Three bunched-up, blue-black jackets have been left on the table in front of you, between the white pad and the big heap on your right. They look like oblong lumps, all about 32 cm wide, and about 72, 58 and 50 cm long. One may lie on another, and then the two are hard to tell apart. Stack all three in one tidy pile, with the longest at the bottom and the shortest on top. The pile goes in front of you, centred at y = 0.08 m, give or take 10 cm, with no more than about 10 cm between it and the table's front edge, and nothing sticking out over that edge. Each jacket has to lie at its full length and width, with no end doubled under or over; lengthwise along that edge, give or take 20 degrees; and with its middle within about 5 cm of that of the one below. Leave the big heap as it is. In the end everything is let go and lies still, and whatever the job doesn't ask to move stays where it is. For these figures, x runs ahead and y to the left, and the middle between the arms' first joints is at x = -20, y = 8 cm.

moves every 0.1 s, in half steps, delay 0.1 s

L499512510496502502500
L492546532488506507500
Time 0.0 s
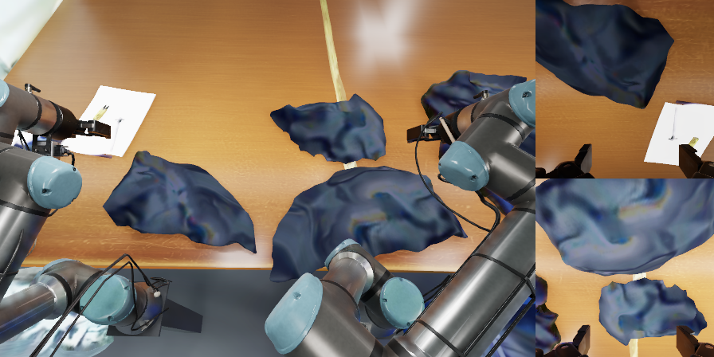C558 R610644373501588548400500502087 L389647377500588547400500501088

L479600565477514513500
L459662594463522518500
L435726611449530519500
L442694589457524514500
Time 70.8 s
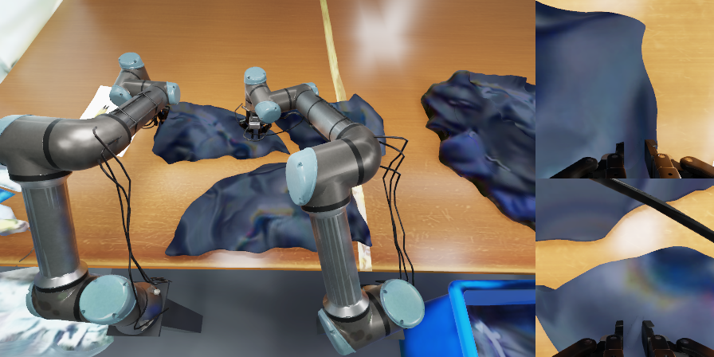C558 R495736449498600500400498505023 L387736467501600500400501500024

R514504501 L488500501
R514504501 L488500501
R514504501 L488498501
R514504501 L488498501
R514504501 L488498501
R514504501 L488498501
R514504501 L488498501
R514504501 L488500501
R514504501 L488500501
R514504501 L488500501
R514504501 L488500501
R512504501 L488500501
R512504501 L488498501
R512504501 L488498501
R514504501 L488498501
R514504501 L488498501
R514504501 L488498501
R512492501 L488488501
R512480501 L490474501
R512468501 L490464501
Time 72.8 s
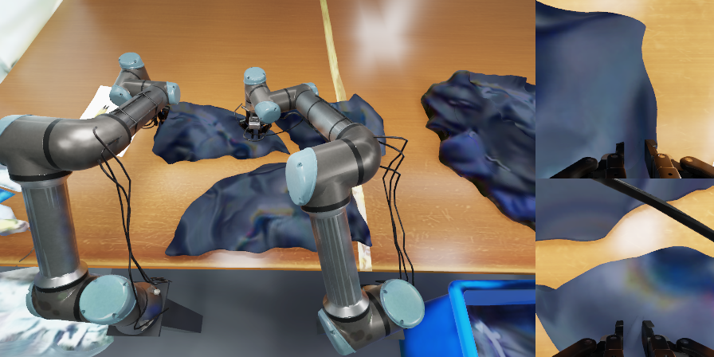C558 R495735449499600500400499505023 L387735467501600499400501499024

R510458501 L490452501
R508450502 L490448501
R508446502 L492446500
R506444502 L494444500
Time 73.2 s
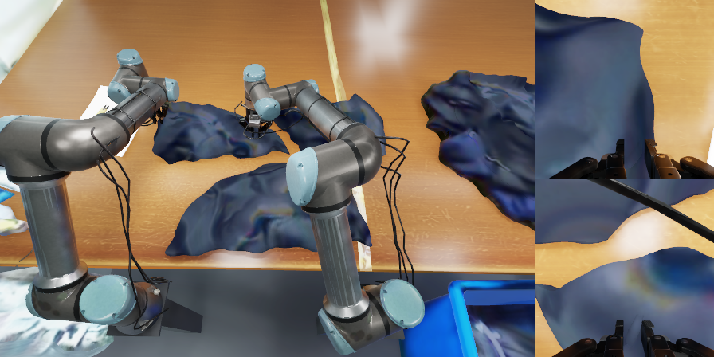C558 R495731449500600499400500505022 L387731466500600499400500499024

R506444502 L496444500
R504442502 L498442500
R502440502 L498442500502500500478
R500450502 L500452500502500500479
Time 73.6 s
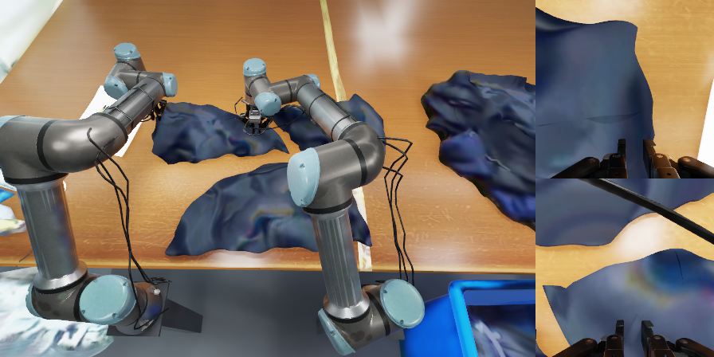C558 R496726449500600499400500505021 L387725466500600499400500499020

R502450500 L500452498502500500480
R502450500 L502452498502500500482
R504446498 L504448496502500500483
R504442498 L504444496502500500483
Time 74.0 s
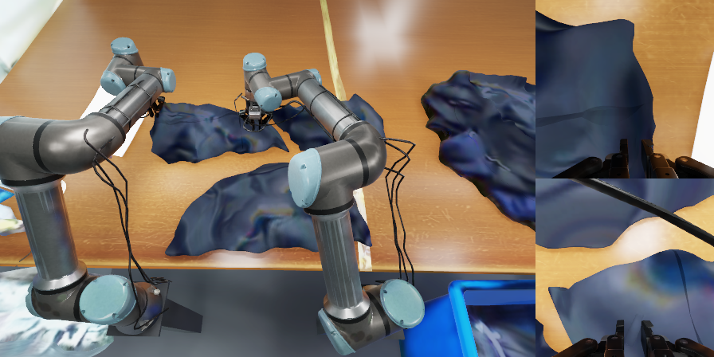C558 R496721448500600499400500505021 L387720466500600499400500499017

R504442496 L506442494
R506440496 L504442494
R506440496 L504442494
R506440496 L504444494502500500486
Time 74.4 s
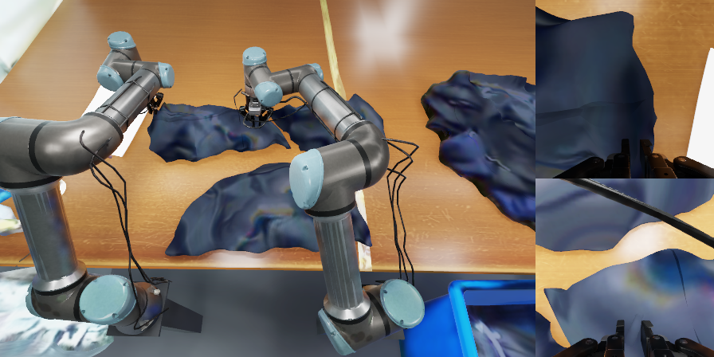C558 R496715448500600499400500505021 L387714465500600499400500499013

R508442494 L506444494502500500487
R508442492 L508444492502500500488
R509442490 L509444490502500500488
R511442489 L511444487
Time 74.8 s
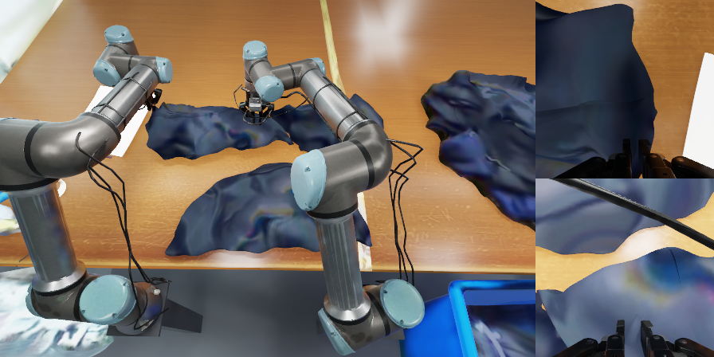C558 R497710447500600499400500505020 L388709464500600500400500499012

R511442489 L511444485
R511442489 L511446485
R511442487 L511446485
R511446489 L509448488
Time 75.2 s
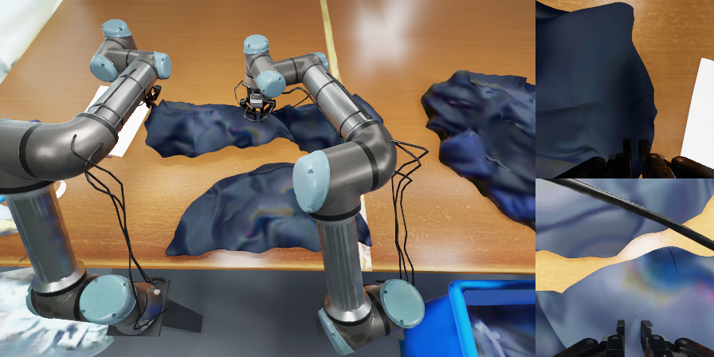C558 R498704445500600499400500505020 L390703462500600500400500499011

R515452483 L515454481
R521460477 L519462475
R525466473 L523468471
R528472467 L526474465
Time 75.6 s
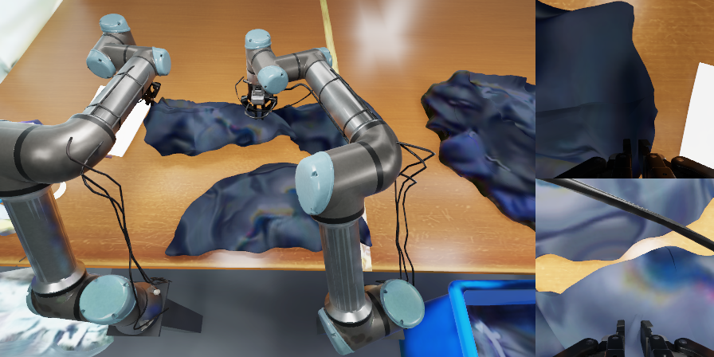C558 R500699443500600499400500505020 L391699460500600500400500499011

R530472466 L526476463
R530472466 L528476463
R530474466 L528476463
R528476469 L526478465
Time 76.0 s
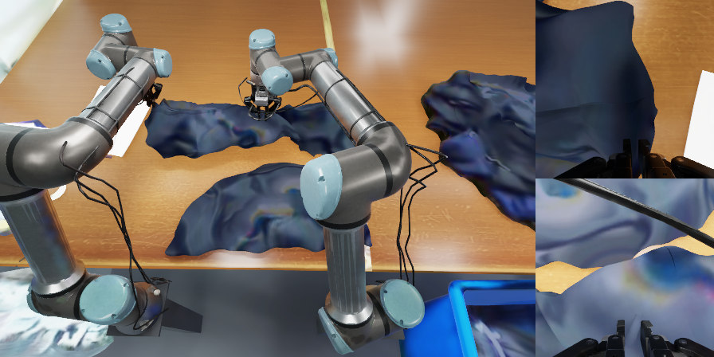C558 R503697439500600499400500505020 L395696455500600500400500499011

R528480467 L526482465
R528484467 L526486465
R530486464 L528490463
R530490464502498500490 L528492463
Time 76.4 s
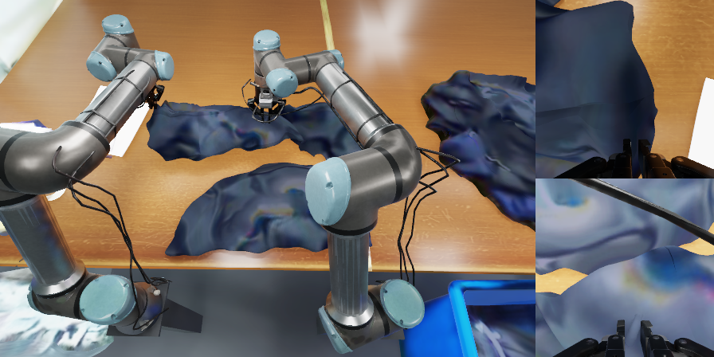C558 R506695435500600499400500505020 L398695451500600500400500499011

R532490464 L530494460
R532492464 L530494460
R532492462 L530494460
R532492464 L530494460
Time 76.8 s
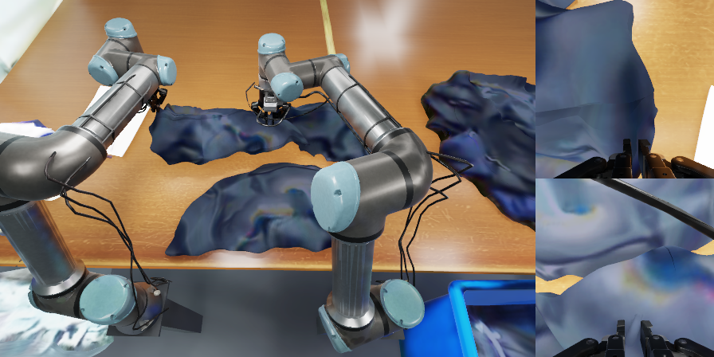C558 R510695430500600499400500505020 L401695446500600500400500499011

R532492462 L530494460
R532492462 L530496460
R532492462 L530496460
R532492462500498500490 L530496460
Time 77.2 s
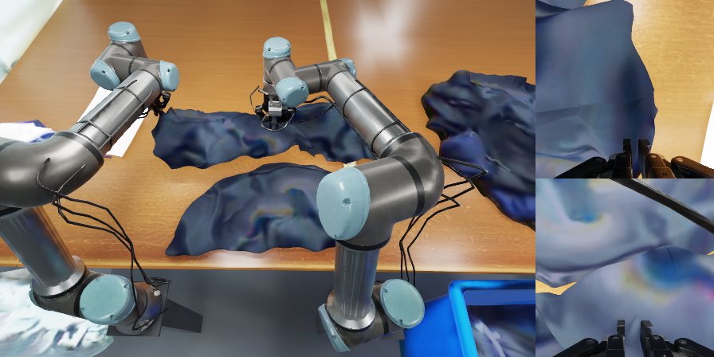C558 R513695426500600499400500505020 L405695442500600500400500499011

R532492464 L530496460
R532492464 L530494460
R532494462 L528494461
R530494464 L528494463
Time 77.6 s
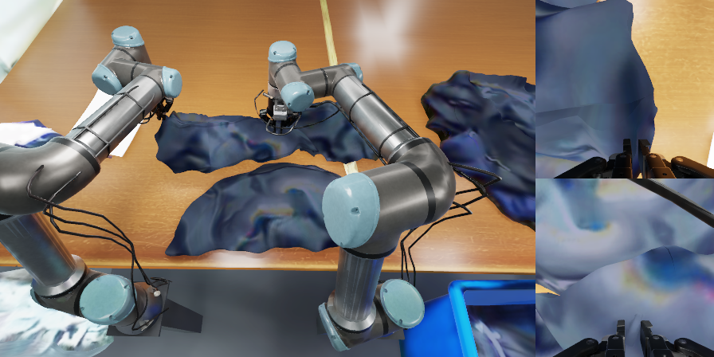C558 R517695421500600499400500504020 L409695437500600500400500499011

R530494462 L528496463
R530494462 L528496461
R532492462 L530496460
R532492462 L530496460
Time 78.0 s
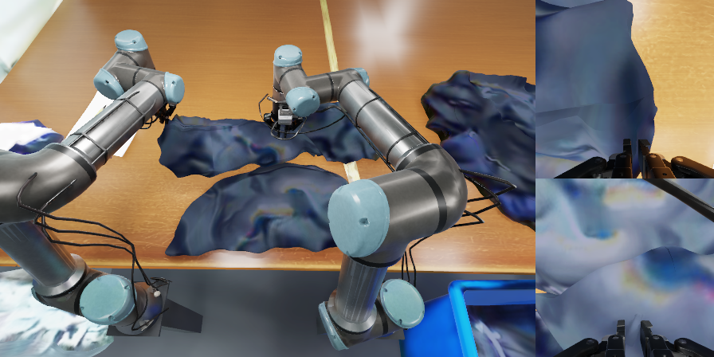C558 R520695417500600499400500504019 L412695432500600500400500499011

R532492462502498500490 L530496460
R532494462 L530496460
R532494462 L530496460
R532494464 L528496461
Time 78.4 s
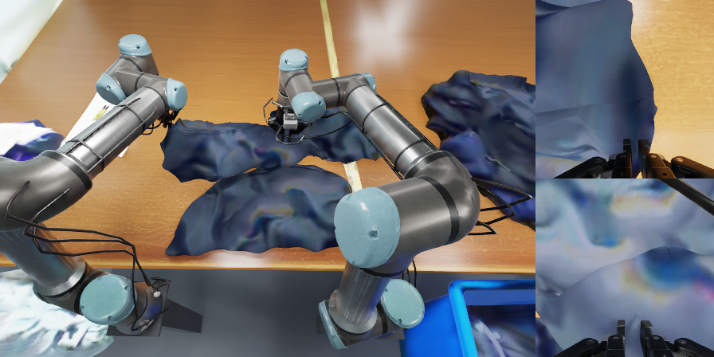C558 R524695412500600499400500503019 L416695427500600500400500499011

R532494464 L528496461
R532494464 L528496461
R532494462 L530496460
R532494462 L530496460
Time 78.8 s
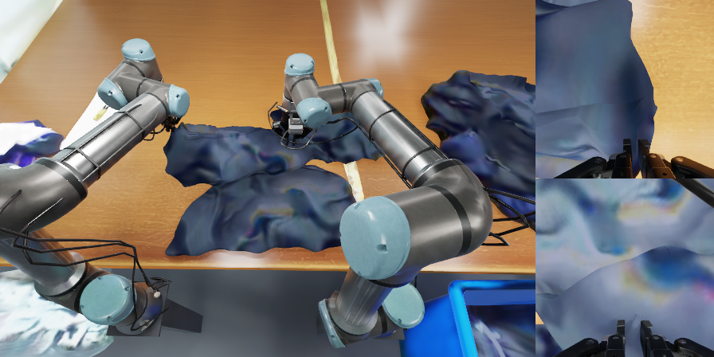C558 R528695408500600499400500503019 L419695423500600500400500499011

R532494462 L530496460
R532494462502498500490 L530496460
R532494462 L530496460
R530494464 L530496462
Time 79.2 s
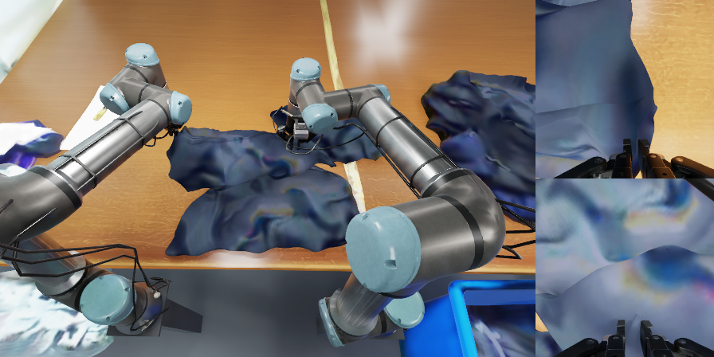C558 R531694403500600499400500503019 L423695418500600500400500499011

R530494464 L530496462
R530494464 L530496462
R532494462 L530496460
R532494462500498498490 L530496460
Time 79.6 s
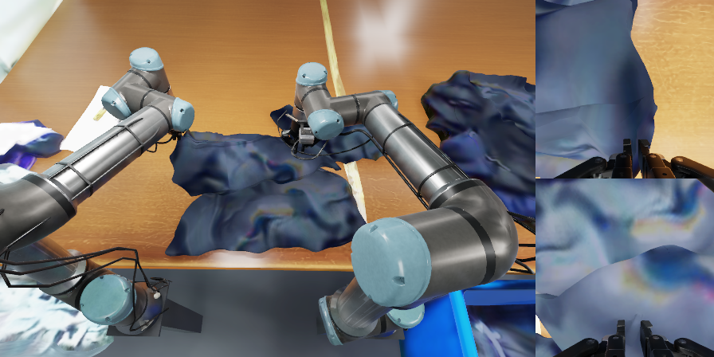C558 R535694398500600499400500502019 L427695413500600500400500499011

R532494462 L530496460
R532496462 L530496460
R532496462 L530496460
R532496462 L528496461
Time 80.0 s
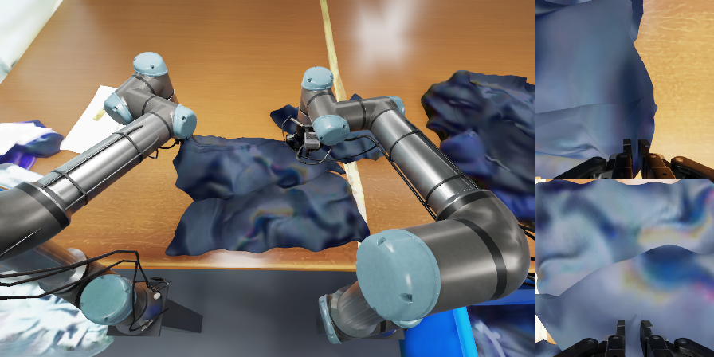C558 R538694394501600499400501502019 L430695409500600500400500499011

R532496462 L528498461
R532496462 L528498461
R532498462 L528500461
R532498460 L528500461
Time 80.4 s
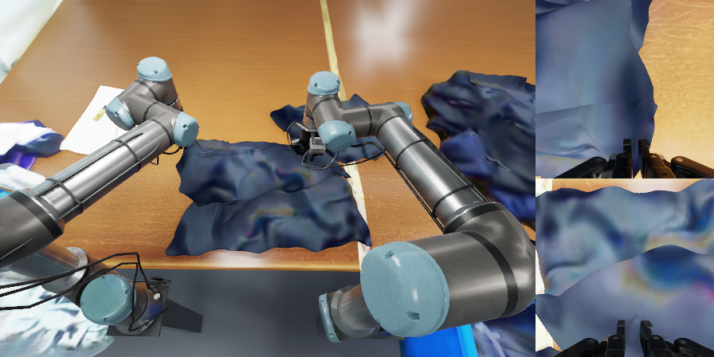C558 R542694390501600499400501502019 L434695404500600500400500499011

R530498460 L528500461
R530498460 L528500461
R530498460 L530500458
R530498462502498500490 L528500461
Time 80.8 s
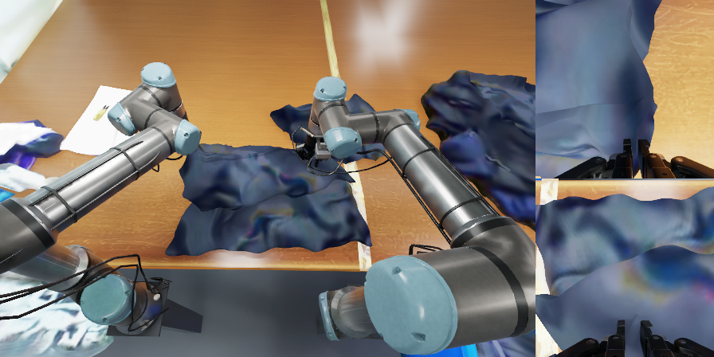C558 R545694385501600499400501502019 L437695399500600500400500499011

R528504463 L526504461
R526510463 L522510461
R524514463 L520516461
R522518461 L518520461
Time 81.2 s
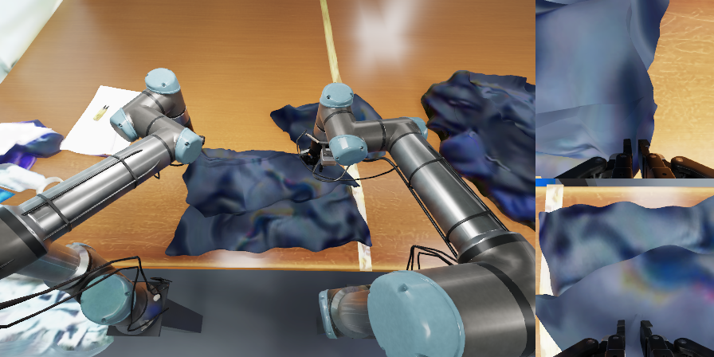C558 R548695380501600499400501501019 L440697394500600500400500499010

R520520461 L516522461
R520522461 L516522461
R520522461 L516522459
R518520463 L514520461
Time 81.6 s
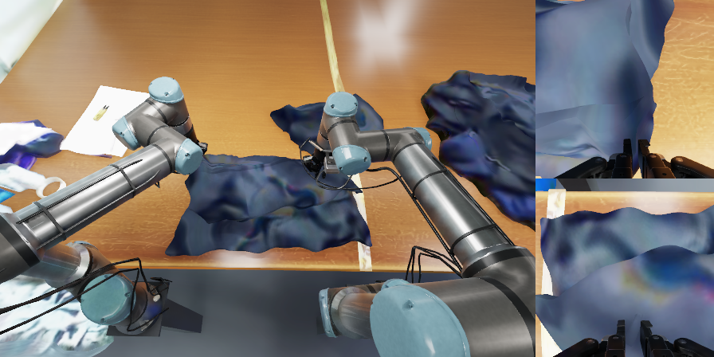C558 R551698376501600499400501501019 L442699390500600500400500499010

R516524465 L512524463
R512526467 L508528466
R510530467 L506530468
R508532468 L506532468
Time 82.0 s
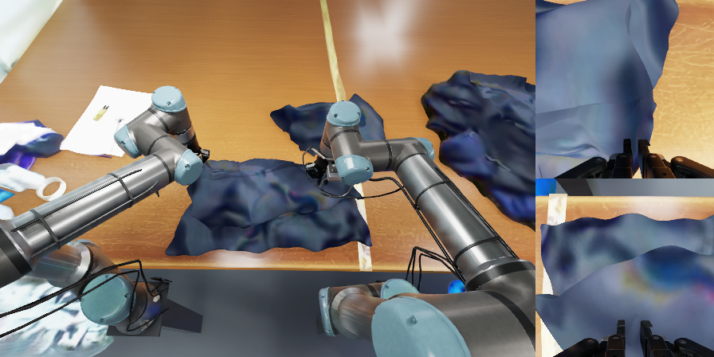C558 R553701371501600499400501501019 L444703385500600500400500499010

R508532468 L506534468
R508534468 L506534468
R508534466 L506536468
R506534468 L506534468
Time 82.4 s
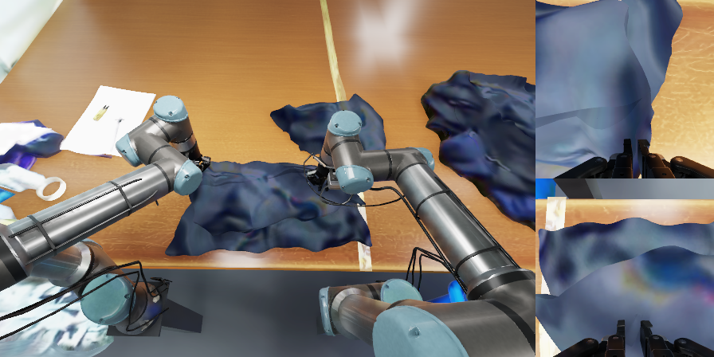C558 R554706368501600500400501502019 L444707381499600500400499499010

R505526474 L505526476
R503524478 L503524478500502500493
R503522482 L503524480
R503524482 L501524482
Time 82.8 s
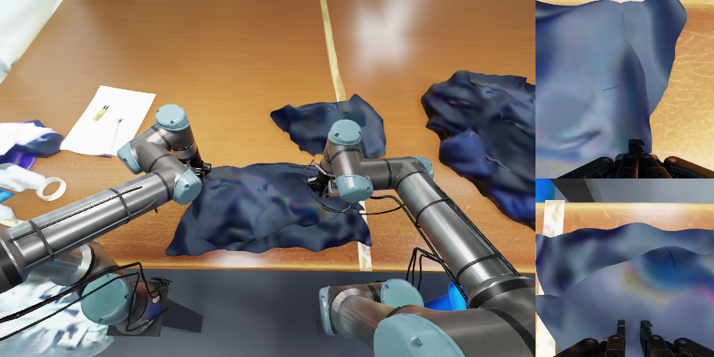C558 R554709364501600499400501501019 L445711378499600500400499499000

R503524484 L501526482
R503522484 L501524484
R503522486 L501522484
R503520488 L503520486
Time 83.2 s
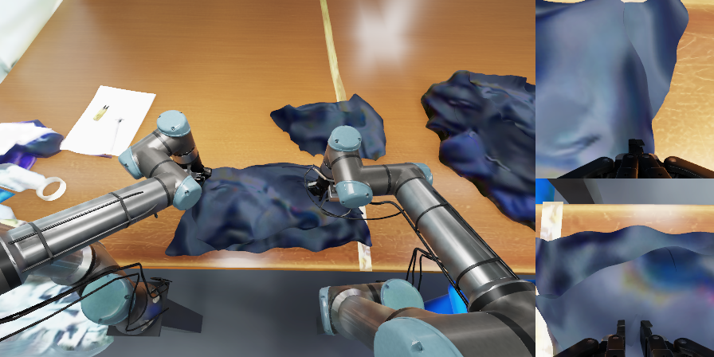C558 R554712362501600499400501501019 L445714376499600500400499500000

R501518488 L503518486
R501514490 L501514488
R502512492 L501514490
R502512492 L502512492
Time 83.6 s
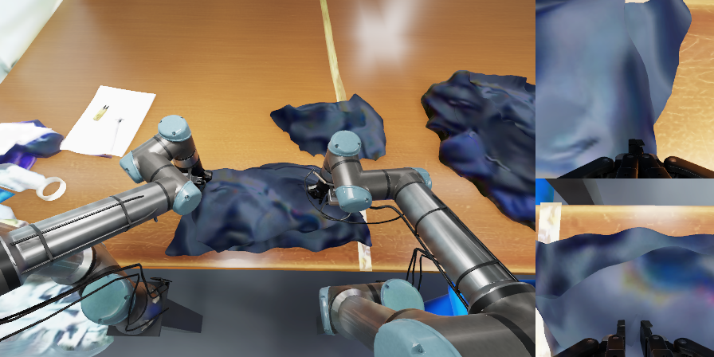C558 R555715361501600499400501501019 L445716375499600500400499500000

R502510494 L502512494
R500510496 L502510494
R500510496 L500510494
R500508496 L500510496
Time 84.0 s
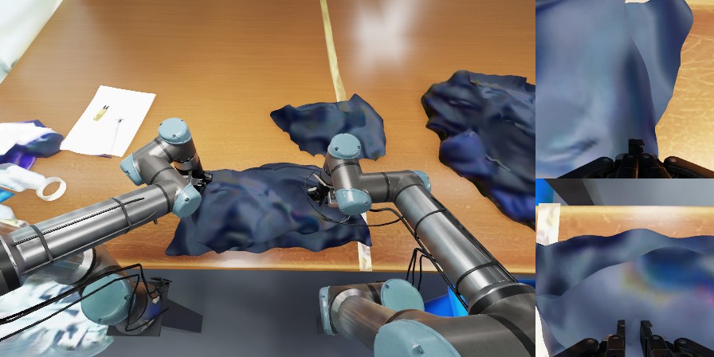C558 R555716360501600499400501501019 L445717374499600500400499500000

R500508496 L500510496
R500508496 L500508496
R500506496 L502508496
R500506496 L502508496
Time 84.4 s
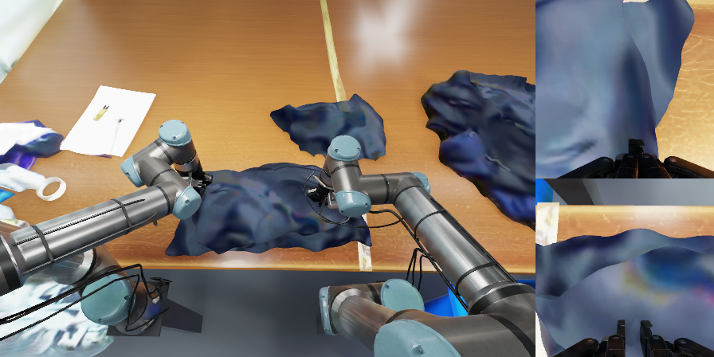C558 R555717360501600500400501501019 L445719374499600500400499500000

R500506496 L502508496
R500508496 L502508496
R500508496 L500508496
R500508496 L500506496
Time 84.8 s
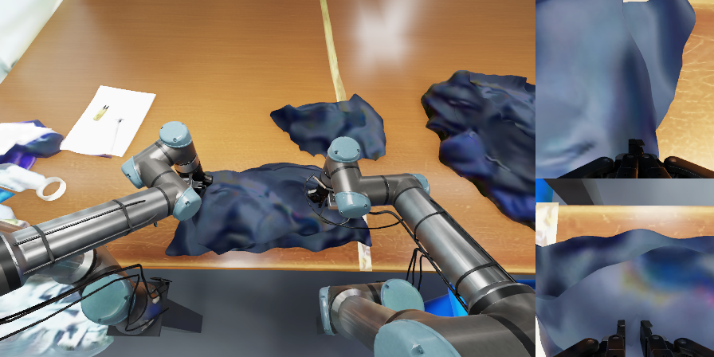C558 R555718359501600500400501501019 L445720373499600500400499500000

R500508496 L500506496
R500508496 L500506496
R500506498 L502506498
R500504498500498500540 L502504498500500500540
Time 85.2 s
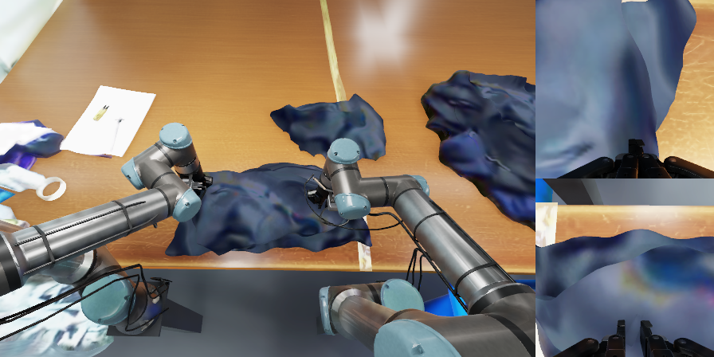C558 R555719359501600500400501501019 L445720373499600500400499500000

R500502498500498500540 L502502498500500500540
R500500498500498500540 L500502498500500500540
R500500500500498500540 L500500500500500500540
R500500500500498500540 L500500500500500500540
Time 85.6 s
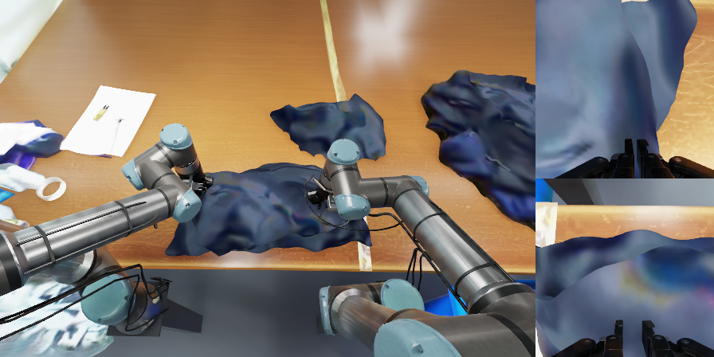C558 R555719359501600500400501501038 L445721373499600500400499500022

R500500500500500500537 L500500500500500500540
R500500500500500500523 L502500500500500500539
R500500500500500500516 L502500500500500500535
R500500500500500500513 L502500500500500500532
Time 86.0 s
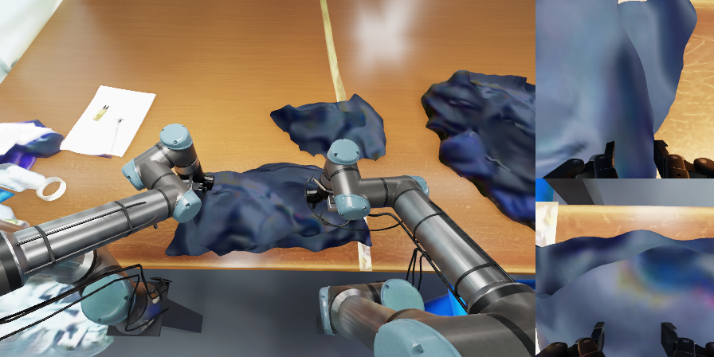C558 R555719359501600500400501500070 L445721373499600500400499500054

L500498500500500500521
L500498500500500500507
hold
hold
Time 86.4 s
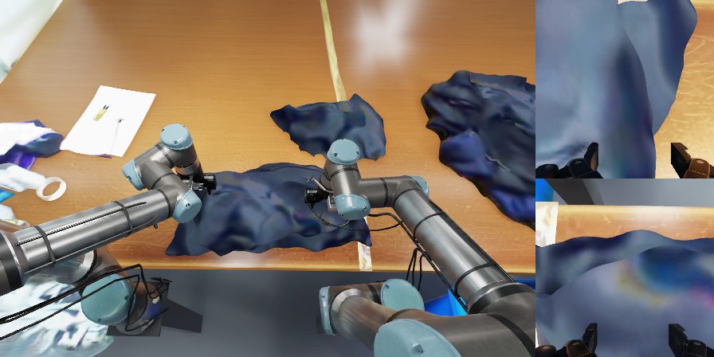C558 R555719359501600500400501500075 L445721373499600500400499500075

hold
hold
hold
hold
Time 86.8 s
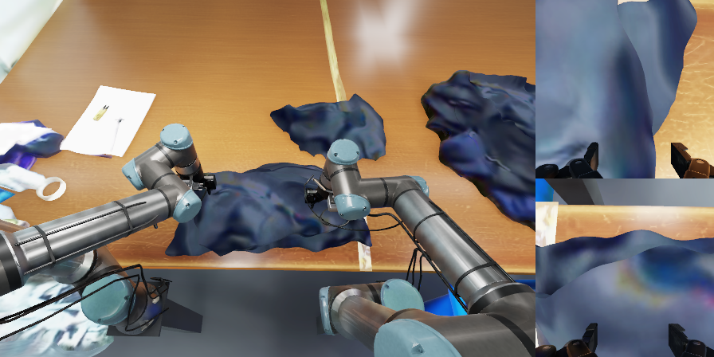C558 R555719359501600500400501500075 L445721373499600500400499500075

hold
hold
hold
hold
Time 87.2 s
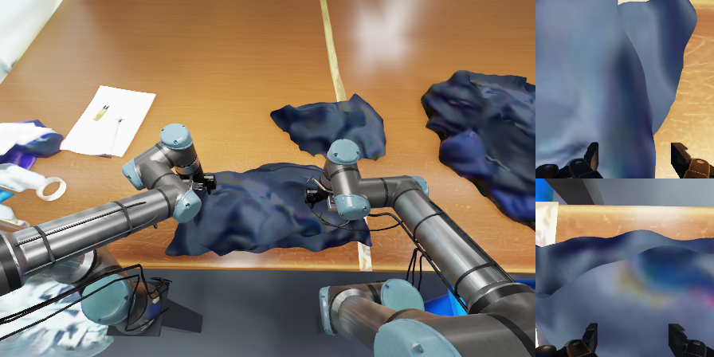C558 R555719359501600500400501500075 L445721373499600500400499500075

hold
R500488500 L500490500
R500476500 L500478500
R500464500 L500466500
R500456502 L500458500
R500452502 L500452500
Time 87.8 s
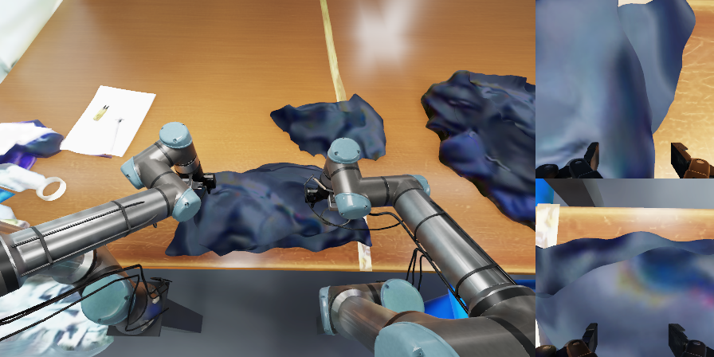C558 R555717358501600499400501500075 L445718373499600500400499500075

R500450502 L500450500
R500450502 L500450500
R500452502 L500452500
R500452502 L500454500
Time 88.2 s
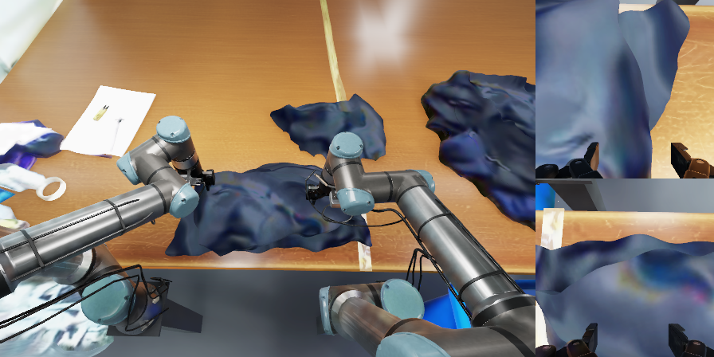C558 R555711358501600499400501500075 L445712373499600500400499500075

R500452502 L500452500
R500452502 L500452500
R500450502 L500450500
R500450502 L500450500
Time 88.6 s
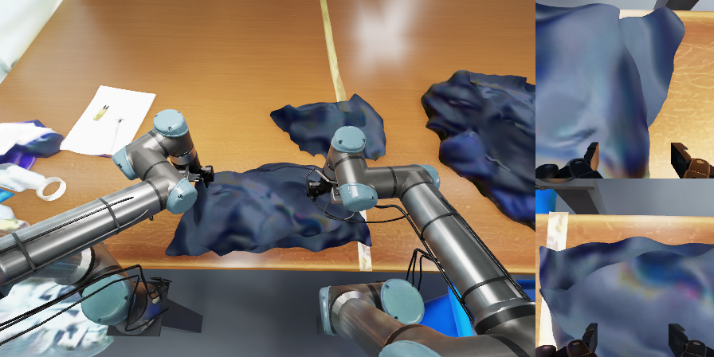C558 R555706358501600499400501500075 L445707373499600500400499500075

R500450502 L500450500
R500450500 L500450500
R500452500 L500452500
R500452500 L500452500
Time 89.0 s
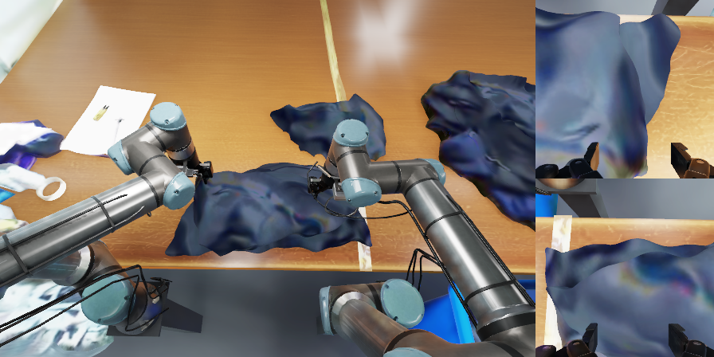C558 R555700358501600499400501500075 L445701373499600500400499500075

R500452500 L500452500
R500450502 L500452500
R500450502 L500452500
R500450502 L500450500
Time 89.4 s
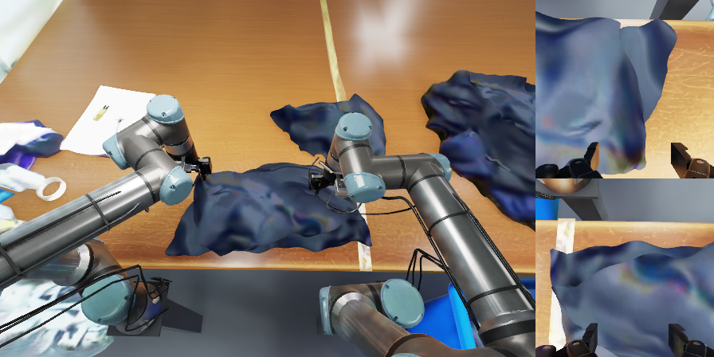C558 R555695358501600499400501500075 L445695373499600500400499500075

R500450502 L500450500
R500448500 L500450500
R500452500 L500452500
R500464500 L500464498
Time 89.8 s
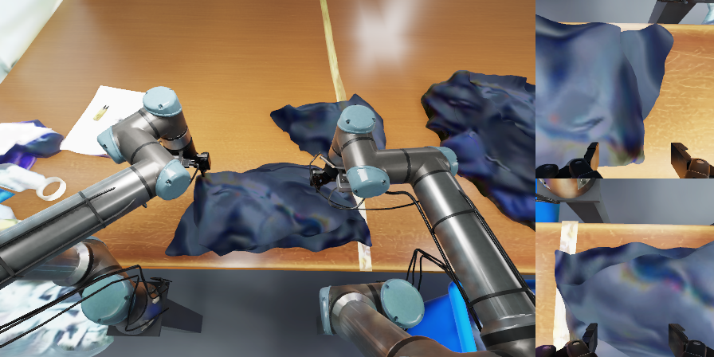C558 R555689359501600499400501500075 L445689373499600500400499500075

R500476500 L500476498
R500484502 L500488500
R500490502 L500494500
R500494502
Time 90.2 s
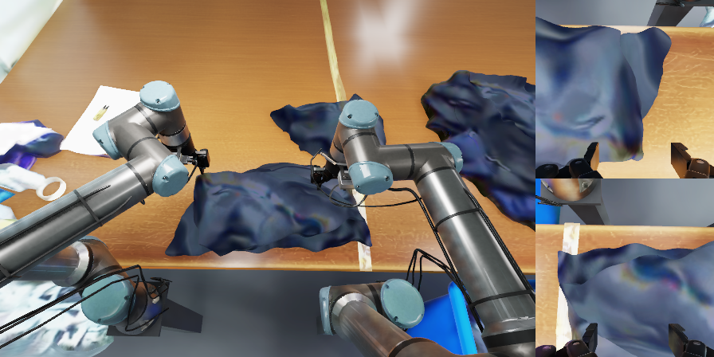C558 R555686359501600499400501500075 L445686373499600500400499500075

hold
hold
hold
hold
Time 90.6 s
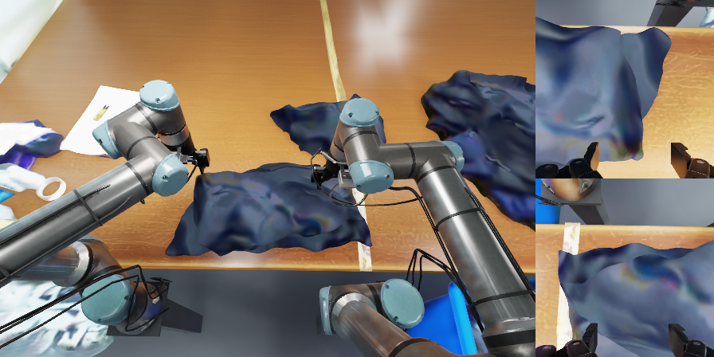C558 R555686359501600500400501500075 L445686373499600500400499500075

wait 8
R502498510
R510496540
R524492585
R543490642500502500500
R570494697
R601504747500504500500
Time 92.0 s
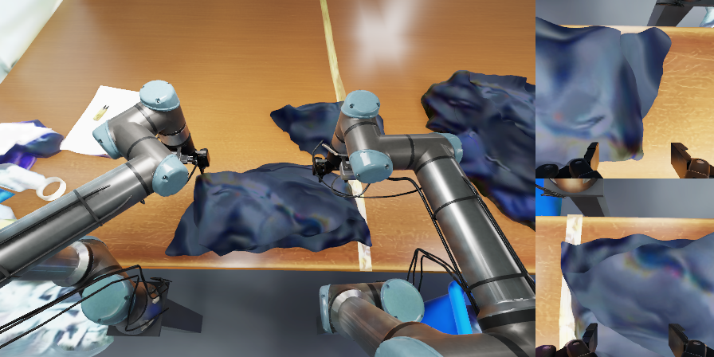C558 R558685370501600499400501500075 L445686373499600500400499500075

R586508704
R616524730
R645546749500504502500
R622542702
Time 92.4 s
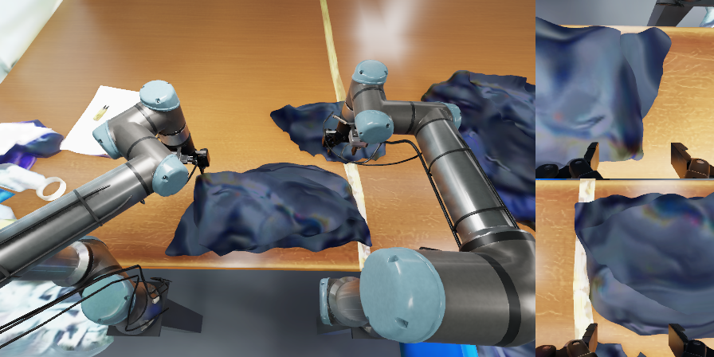C558 R570686397501600499400501502075 L445686373499600500400499500075

R657566724500504502500
R620554662
R655578684502504500500
R688604695
